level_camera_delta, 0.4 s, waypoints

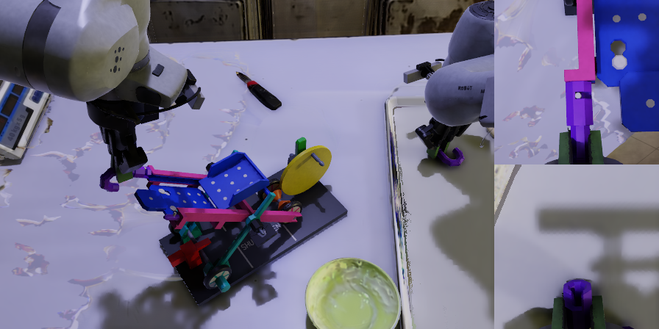R 321 829 681, -5 100 4, 91 3 42, 18. L -240 571 464, -21 98 -7, 51 5 -86, 13. Camera 846, -7 78 63, 100 9 0

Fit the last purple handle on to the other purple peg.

R500498500500500500482 L499501501501506502490
